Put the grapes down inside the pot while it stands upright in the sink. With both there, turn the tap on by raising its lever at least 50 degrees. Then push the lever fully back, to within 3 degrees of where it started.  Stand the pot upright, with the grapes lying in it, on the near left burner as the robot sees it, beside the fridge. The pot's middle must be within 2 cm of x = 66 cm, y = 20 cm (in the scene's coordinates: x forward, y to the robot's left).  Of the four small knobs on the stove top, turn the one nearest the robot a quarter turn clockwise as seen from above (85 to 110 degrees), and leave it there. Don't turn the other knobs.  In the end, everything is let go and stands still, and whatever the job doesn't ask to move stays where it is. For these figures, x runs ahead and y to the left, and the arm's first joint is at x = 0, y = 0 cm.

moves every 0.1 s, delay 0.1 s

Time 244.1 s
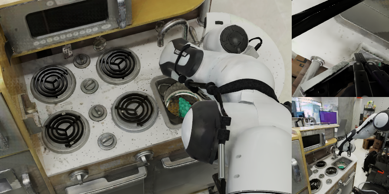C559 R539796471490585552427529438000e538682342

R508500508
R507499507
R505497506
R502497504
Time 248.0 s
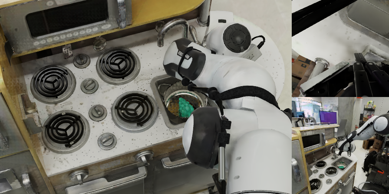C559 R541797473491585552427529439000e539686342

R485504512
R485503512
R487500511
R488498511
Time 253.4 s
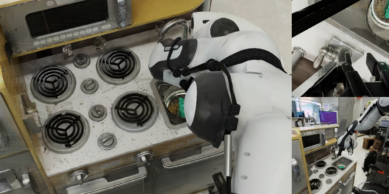C559 R529786457487590542433524430029e538659342

R516499480496498496500
R517499481497499496500
R517500482497499497500
R517499483497499497500
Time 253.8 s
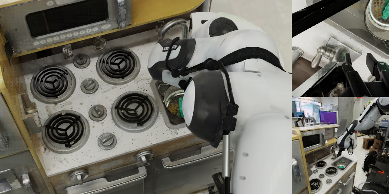C559 R529786456488590542434524429029e537657342

R514500484497499498500
R509502486497499498500
R503503488
R499504493
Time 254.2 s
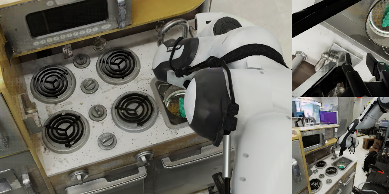C559 R533785453490591540435524428029e538655341

R498503497
R498502500
R498501502
R498500503
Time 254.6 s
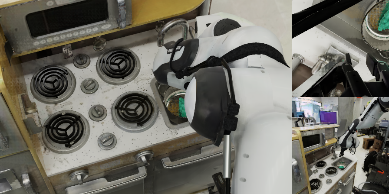C559 R533785451490592538435523428029e538654341

R498500503
R499500503
R499500503
R500500503
R500500503
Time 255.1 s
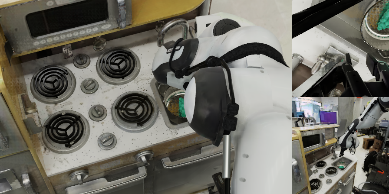C559 R532785451490592538435523428029e538654341

R500500503
R500500503
R500501502
R500502501
R500502501
R500502501
R500502501
R501508499498498503500
R503515498495496505500
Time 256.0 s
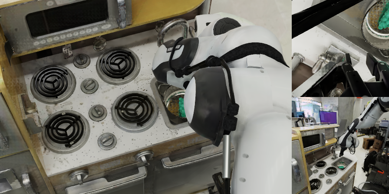C559 R532785451490592538435523427029e538654341

R506526496491493509500
R511535496488491512500
R514542497486489514500
R514543500487490514500
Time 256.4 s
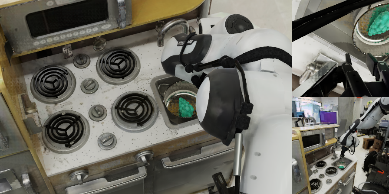C559 R533792448479594526440508421029e543659341

R511535504491493511500
R505533508496495507500
R500530510498497504500
R497527509499498503500
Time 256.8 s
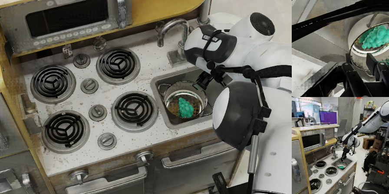C559 R535801446467594513446492416029e549671341

R498522509
R500519508
R501516508
R501514507
